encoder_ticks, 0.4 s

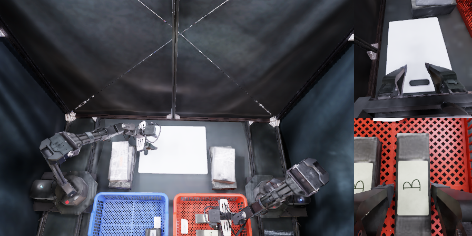R joints 33 -6 63 -77 16 104, -108 -190 27, -2 53 -85, 100 3 -1, 41. L joints 48 13 30 -66 34 100, 253 90 74, -1 -70 -72, -100 1 1, 52. Camera -211 -1 1255, 46 -2 -89, 1 -100 3
2418,1977,2763,1167,2228,3234,41,2597,2190,2388,1298,2430,3183,52

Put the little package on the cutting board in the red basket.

2418,1977,2763,1167,2229,3234,52,2597,2190,2388,1298,2430,3183,52
